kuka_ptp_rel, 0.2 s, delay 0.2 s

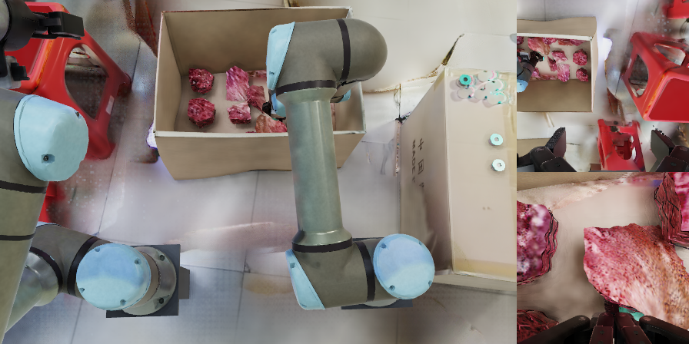R joints 95 -19 92 -152 -93 13, 549 -100 41, -19 -5 -98, 13 99 -8, 0. L joints 72 -127 112 -103 -82 -16, 368 322 814, 48 0 -88, 0 100 -1, 87. Camera -47 4 1377, 29 -1 -96, -4 -100 0

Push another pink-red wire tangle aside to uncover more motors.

R: PTP_REL {A1 -0.11, A2 -0.39, A3 1.15, A4 0.48, A5 0.02, A6 -0.02}
L: GRIP(87.6)
